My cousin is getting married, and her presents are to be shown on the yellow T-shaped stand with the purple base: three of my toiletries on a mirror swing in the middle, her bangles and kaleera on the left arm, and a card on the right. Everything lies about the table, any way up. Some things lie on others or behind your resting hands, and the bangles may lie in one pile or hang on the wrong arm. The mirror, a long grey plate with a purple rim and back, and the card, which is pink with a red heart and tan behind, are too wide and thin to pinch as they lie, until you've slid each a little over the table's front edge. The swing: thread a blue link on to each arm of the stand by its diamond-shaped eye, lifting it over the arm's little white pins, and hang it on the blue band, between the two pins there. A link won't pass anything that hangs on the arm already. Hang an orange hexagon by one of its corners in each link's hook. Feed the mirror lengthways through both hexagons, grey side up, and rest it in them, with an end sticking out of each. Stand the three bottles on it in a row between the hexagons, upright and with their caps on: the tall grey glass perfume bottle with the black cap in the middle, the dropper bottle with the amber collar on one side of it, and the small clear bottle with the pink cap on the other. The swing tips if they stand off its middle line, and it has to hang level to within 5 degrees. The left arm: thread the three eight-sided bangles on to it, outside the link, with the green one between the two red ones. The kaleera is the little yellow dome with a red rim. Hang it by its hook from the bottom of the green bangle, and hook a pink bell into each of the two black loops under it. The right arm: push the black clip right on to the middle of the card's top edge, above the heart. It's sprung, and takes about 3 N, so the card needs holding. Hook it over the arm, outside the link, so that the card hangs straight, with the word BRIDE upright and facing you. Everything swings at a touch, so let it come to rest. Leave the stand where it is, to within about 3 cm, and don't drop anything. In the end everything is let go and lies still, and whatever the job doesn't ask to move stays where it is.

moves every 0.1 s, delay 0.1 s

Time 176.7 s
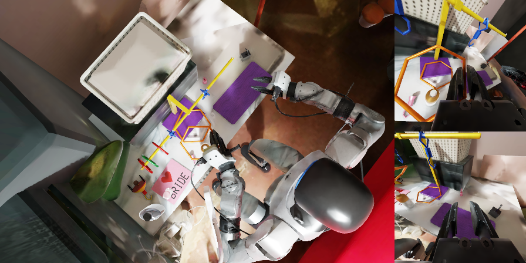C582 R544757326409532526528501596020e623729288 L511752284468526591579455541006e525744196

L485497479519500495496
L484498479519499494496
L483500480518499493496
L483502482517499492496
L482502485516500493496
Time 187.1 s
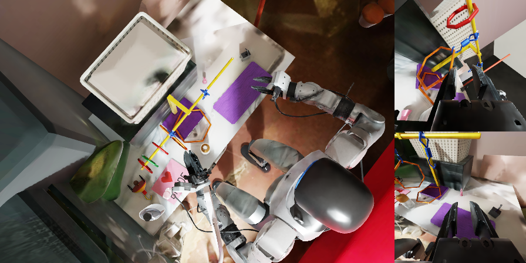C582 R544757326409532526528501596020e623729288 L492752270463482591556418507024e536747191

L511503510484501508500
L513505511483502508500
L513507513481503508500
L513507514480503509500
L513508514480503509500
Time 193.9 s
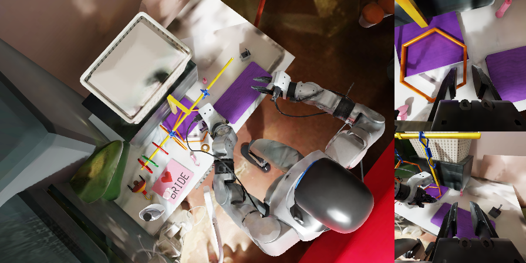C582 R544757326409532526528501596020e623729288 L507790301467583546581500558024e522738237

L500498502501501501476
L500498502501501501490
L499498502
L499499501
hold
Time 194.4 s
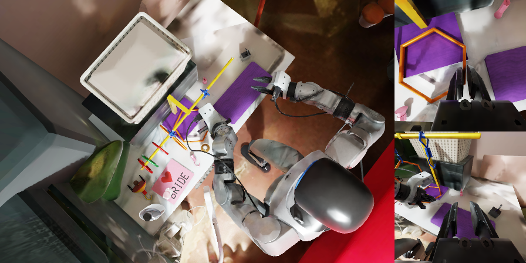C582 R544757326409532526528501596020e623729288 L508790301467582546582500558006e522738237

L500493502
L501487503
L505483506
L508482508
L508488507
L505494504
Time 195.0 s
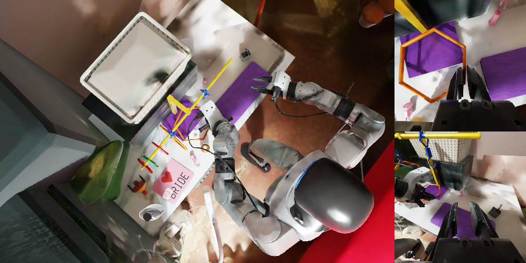C582 R544757326409532526528501596020e623729288 L509785303466582546582502557006e522738238

L502497503
L502497503
L501497502
L501497502
L502497502
L501497502
L501498502
L501498502
L501498502
L501498502
L501498502
L501498502
L501498502
L501498502
L501499501
hold
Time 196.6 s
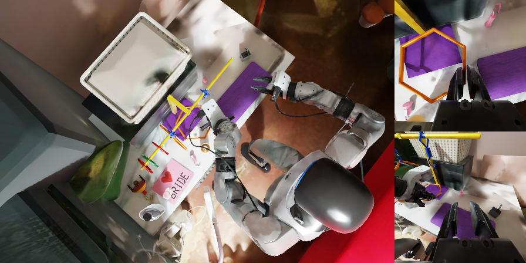C582 R544757326409532526528501596020e623729288 L509784303466582547582501557006e523738238

hold
L507492507506498498496
L513485514512497496496
L516482517516496495496
L514482516515496496496
L511483514515496496496
L509483512516496497496
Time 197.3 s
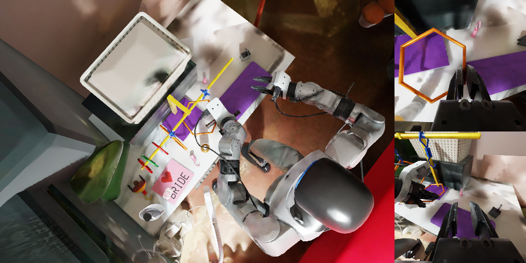C582 R544757326409532526528501596020e623729288 L515779309470575558579485560006e525740236

L508483510517497496496
L508481510519497495496
L507480508521498495496
L505480506522497494496
L505481505521498495496
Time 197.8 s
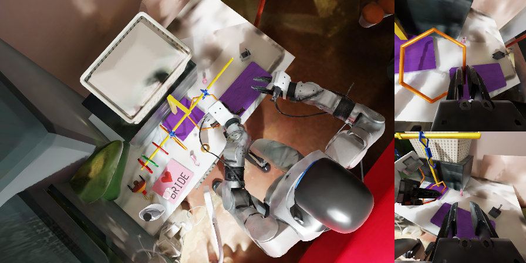C582 R544757326409532526528501596020e623729288 L519773312472560575573463557006e528745232

L505482505519498495496
L503483504518499495496
L503484503518499494496
L502485503517499494496
L501485502517499493496
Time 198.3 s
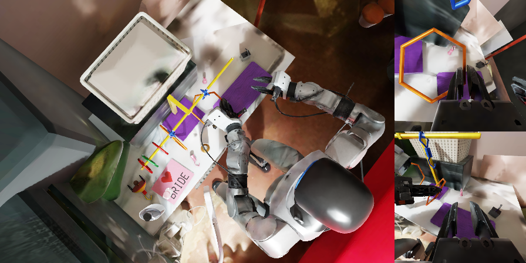C582 R544757326409532526528501596020e623729288 L520767314475541588566440546006e532748227

L501485502517500492496
L502487502516500491496
L502487502516500490496
L502487502516501489496
L500488502516501488496
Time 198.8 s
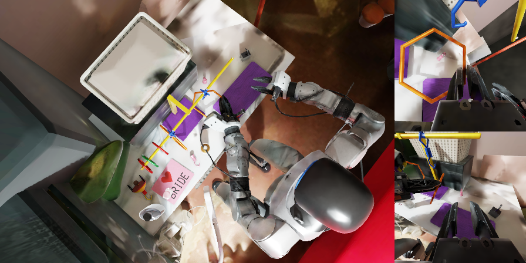C582 R544757326409532526528501596020e623729288 L520761315478521595557423530006e535750224

L500488501516501488496
L500489501516501487496
L500489501515502487496
L500490501515502487496
L501490500514502488496
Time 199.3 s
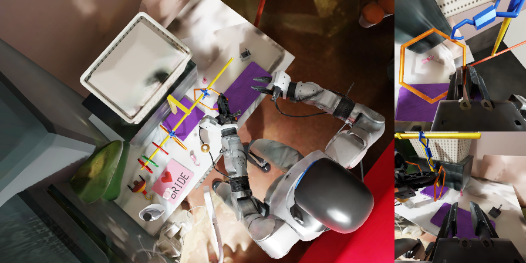C582 R544757326409532526528501596020e623729288 L518755316481501598542410509006e537750225

L501490500515502488496
L501490500515502488496
L502495500509502492496
L504497501504502496496
L506499501
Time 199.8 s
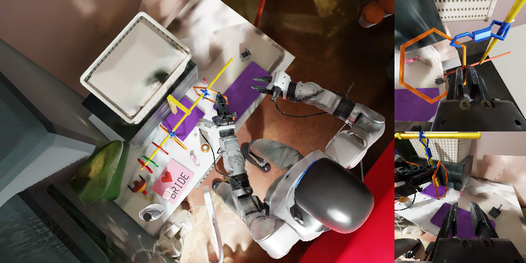C582 R544757326409532526528501596020e623729288 L517751317481486597527404492006e538750226

L505500501
L506499501
L506499501
L506499501
L506499501
L506499501
L506499501
L506499501
L506499501
L504499500
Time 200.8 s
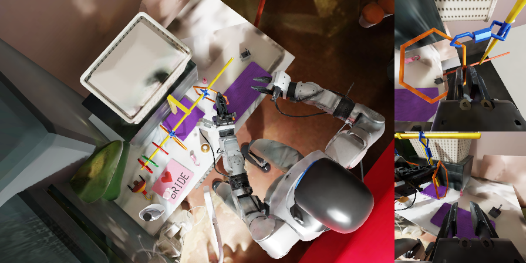C582 R544757326409532526528501596020e623729288 L517751317481486597526404491006e538750226

L503499500
L502499500
hold
hold
L502500500
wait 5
L499499496
L497498491
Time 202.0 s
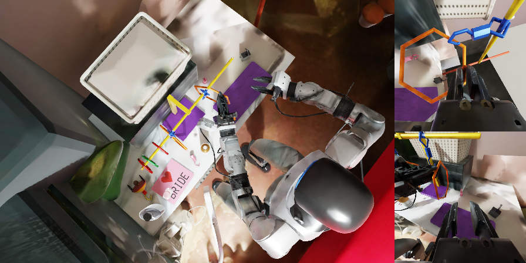C582 R544757326409532526528501596020e623729288 L518751317482485597526404490006e538750226

L496498489
L494499490
L494500491
L493502491
L493502493
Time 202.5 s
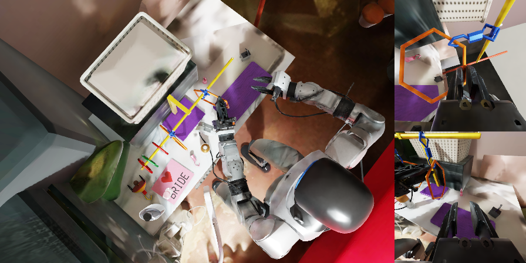C582 R544757326409532526528501596020e623729288 L517751313483485597526404490006e537751222

L494503495
L495504495
L495505495
L495508496
L495510497
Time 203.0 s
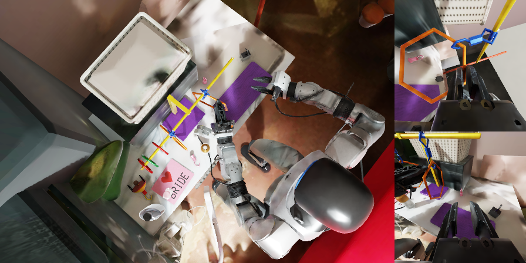C582 R544757326409532526528501596020e623729288 L516751311483484597526404489006e537751221

L496510498
L496507499
L496504499
L497502499
L497500499
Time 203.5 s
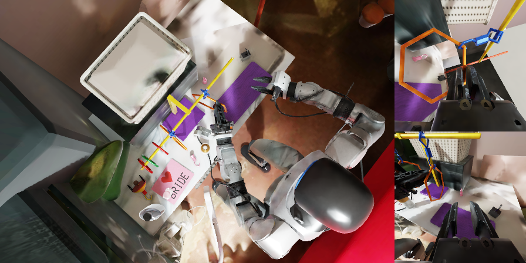C582 R544757326409532526528501596020e623729288 L516754310483485597526404490006e537751221

L497500500
L496500499
L497501499
L497501499
L496501499
L497500499
L497501499
L497501499
L497501500
L497500499
L497501499
L497501499
L497501499
L496501499
L496501499
L497501499
L497501499
L497501499
L497501499
L497501499
L497501499
L497501500
L498501500
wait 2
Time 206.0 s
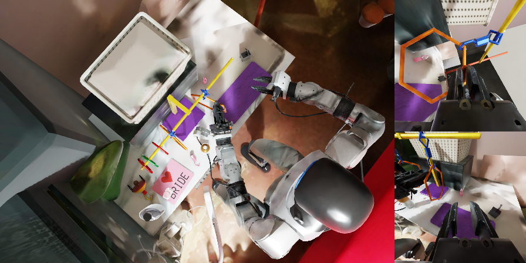C582 R544757326409532526528501596020e623729288 L515754310482485597526404490006e537751221

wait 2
L498500500500501499496
L499500500500501499520
L500500500500501499520
L500500500500500500513
hold
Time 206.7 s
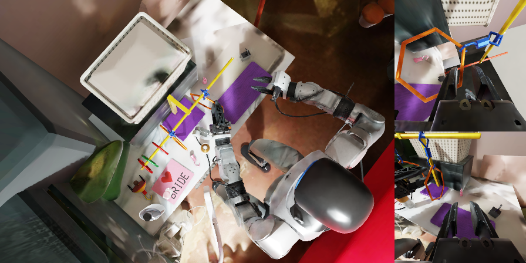C582 R544757326409532526528501596020e623729288 L514754310483485597526404490024e536751221

hold
hold
hold
L502501494
L503502488
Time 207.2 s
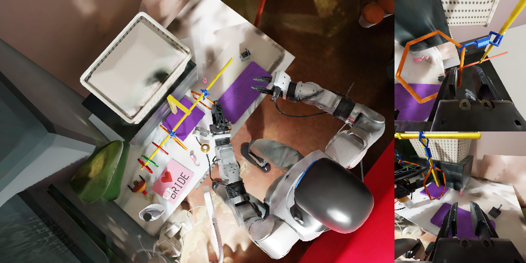C582 R544757326409532526528501596020e623729288 L514754310483486597526404490024e536751220

L504498483
L506493482
L507489479
L507486478500501501500
R487507503498504496500 L504489480498500505500
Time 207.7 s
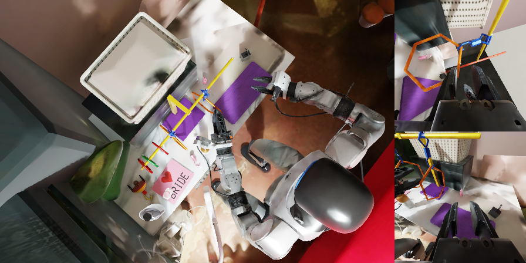C582 R544757326409532526528501596020e623730289 L515753302482486597526404491024e538752212

R475515506496509493500 L501491482496500509500
R469520505495510491500 L500496485495499510500
R470524504494511490500 L500498485494499512500
R470526505494511489500 L498500485493498513500
R473527505493511489500 L497500485493498514500
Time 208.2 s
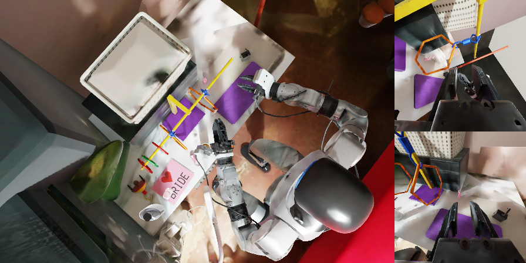C582 R532761329416540536540502592020e612735293 L516751294483490598538408497024e538751204

R473527505494511489500 L497500485493498514500
R471526506494512489500 L496500484492497514500
R471524506495511489500 L496500484493497514500
R472525506496511489500 L495500484493498514500
R471525507496512489500 L495500483493498515500
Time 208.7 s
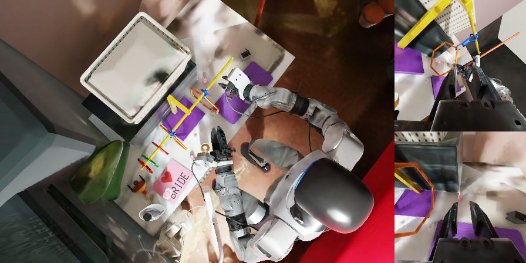C582 R518771332429554546556504583020e593740295 L514751288482497598556417508024e536749197

R471523507497511490500 L495500484493498514500
R484515505499507492500 L494500482492498516500
R495507503501503496500 L493500479490498518500
R498499501 L492501476489498520500
R494496498 L493500476489499521500
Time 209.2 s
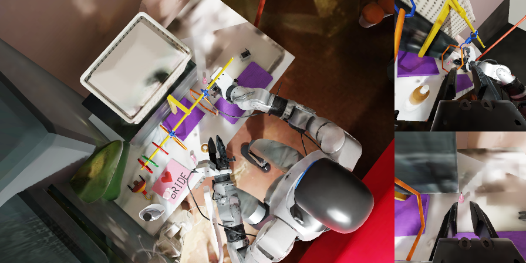C582 R511779334442564551567501575020e579739294 L513751280481505598573434518024e534745189

R494496498 L492500477489500521500
R494496498 L492499477489500521500
R494496497 L491499476490500521500
R494496497 L491499476490500521500
R494496497 L493498484494500515500
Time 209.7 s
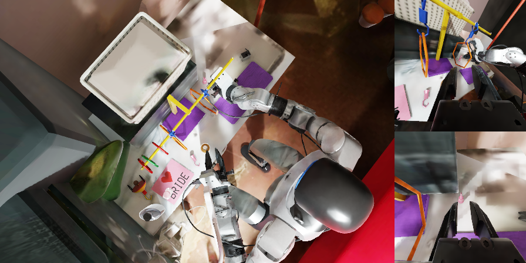C582 R511779334442564551567501574020e579739294 L510752269480516597589462525024e532737180

R494496497 L494497487494500514500
R494496497 L494499486493500513500
R494496497 L493500484492501514500
R495496498 L493498489496500510500
R496496499 L494498491497500509500
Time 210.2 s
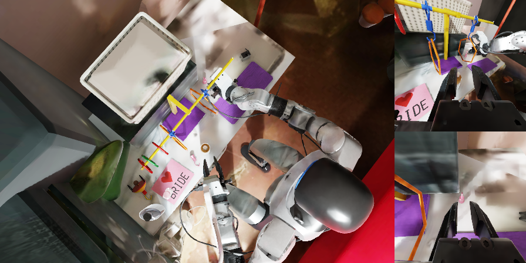C582 R511779334442563551566500575020e579739294 L509752264479522595595482526024e531731175

R497497499 L495499491496500508500
R497497500 L495500489495500509500
R497497500 L495499489495500509500
R497497500 L494499489495500509500
R497497500 L495499492496500508500
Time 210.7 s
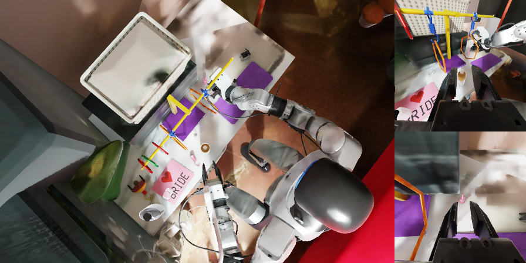C582 R510778334442563551566500575020e578739294 L508752260478524594597493525024e531728173

R498498499 L495499495498499505500
L496499497499499503500
L496500497
L497500497
L497500497
L497500497
L496501497
L496501497
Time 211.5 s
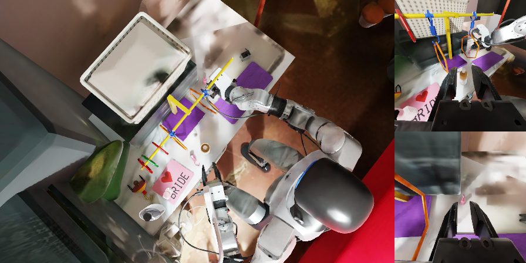C582 R510778334441562551566500575020e578739294 L508752259477525594597497524024e531726172

L497500497
L497501497
L497501498
L498501498
L497501498
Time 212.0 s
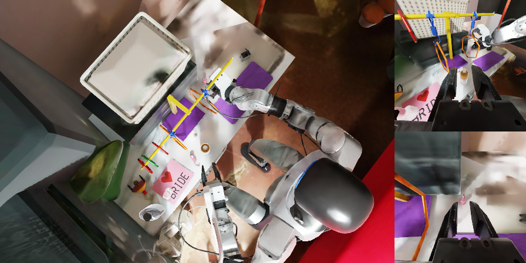C582 R510778334441562551566500575020e578739294 L507751259477525594597497524024e531726172

L498501498
L498501498
L498501498
L498501498
L498501498
L498501499
L498500499
Le496496500
R497505503
R494510506 Le501501500
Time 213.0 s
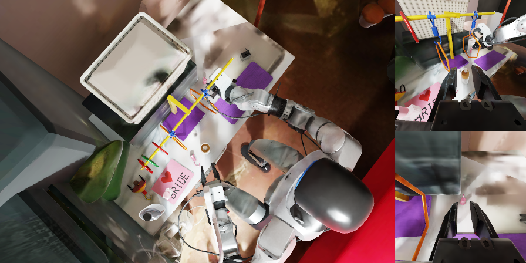C582 R510778334441563551566500575020e578739294 L507751259476525594597500525024e531725172

R492512509 Le504504500
R491509510500501500500
R492509509
R493509509
R496505507
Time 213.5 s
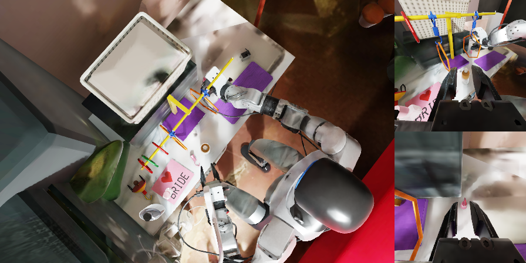C582 R506783336442563551566500575020e572736294 L506751258476525594597499525024e531726172

R499502504
R499499502501500500480
R498497501501500501480
R498498501500500501493
R498498501
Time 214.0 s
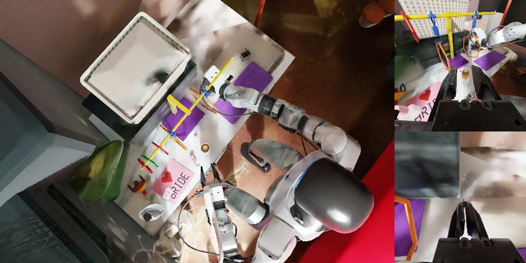C582 R506784337442563552566500575003e570735294 L506752258476525594597499525024e531726172

R499498501
R498498501
R500493501
R501489502
R503488502
R505491503
R506493503
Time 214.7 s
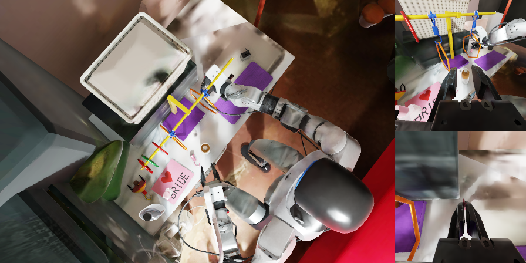C582 R507781338442563551566500575003e572736295 L506751258476525594597499525024e531726172

R505493503
R504494503
R502496503
R501497503
R501498502
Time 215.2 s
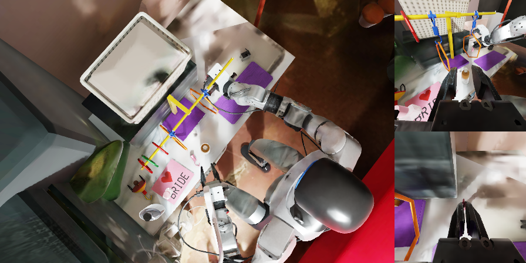C582 R509780338441563551566500575003e575736296 L507751258476525594597499525024e531726172

R501498502
R501498502
R501499503
R501499503
R501499503
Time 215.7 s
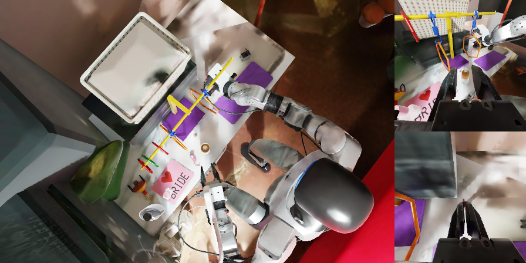C582 R509780338441563551566500575003e575737296 L507751258476525594597499525024e531726172

R501499503
R501499503
R501499503
R500499502
R500499502
R499499501
R499498501
R499498500
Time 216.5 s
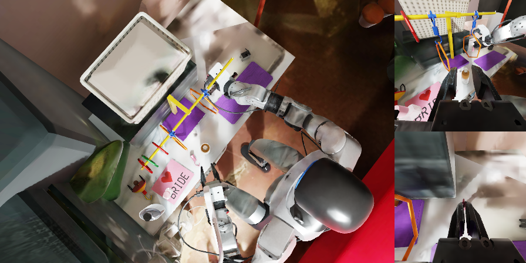C582 R509780339442563552566500575003e575736296 L507751258476525594597499525024e531726172

R498498500
R498498500
R498498500
R498498500
R498498500
R498498500
R498498500
R498498500
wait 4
R509498488499495499498
R519497476498489499498
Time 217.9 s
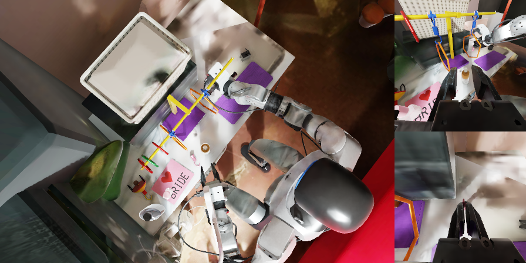C582 R509779339442563551566500575003e576737296 L507751258476525594597499525024e531726172

R519495470498487500498
R518493466498485500498
R518493464497485501498
R519494467498486500498
R517494464497485501498
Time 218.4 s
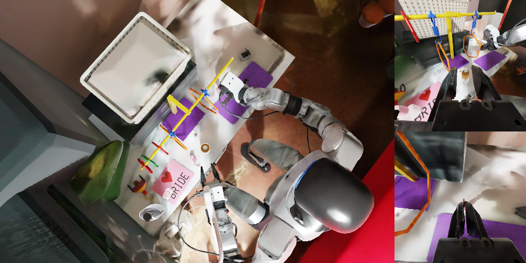C582 R519778327434565538552502586003e591739296 L507751258476525594597499525024e531726172

R519495463497484500498
R517497466497486500498
R510498463498485500498
R506500459499484500498
R505502468499487500498
